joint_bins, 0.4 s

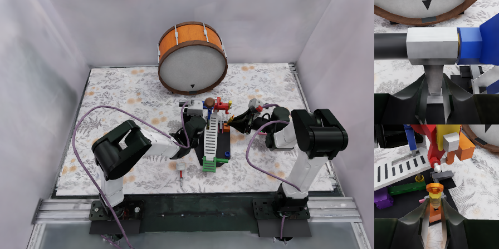R joints 0 111 29 70 -66 -6, 347 -153 75, 40 91 -9, 91 -41 -6, 14. L joints -52 110 51 39 -45 -15, 375 10 89, 96 -9 -25, -9 -100 -1, 18. Camera -126 23 853, 51 2 -86, 0 -100 -2

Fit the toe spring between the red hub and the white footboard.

125 131 151 75 102 93 0 128 128 128 128 128 128 0
